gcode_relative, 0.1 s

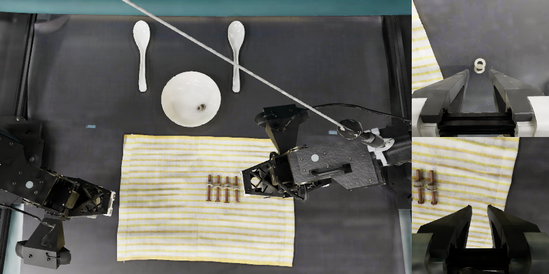R -51 -127 79, 4 0 -100, 14 -99 1, 18. L -89 261 35, -1 -1 -100, 13 99 -1, 24. Camera -162 6 797, 27 1 -96, 2 -100 -1

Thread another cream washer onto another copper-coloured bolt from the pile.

T1 G91 G1 X1.7 Y-11.4 Z0.1 A-0.1 B0.1 C1.1 S18.3
T2 G91 G1 X0.0 Y0.0 Z0.0 A0.0 B0.0 C0.0 S25.1
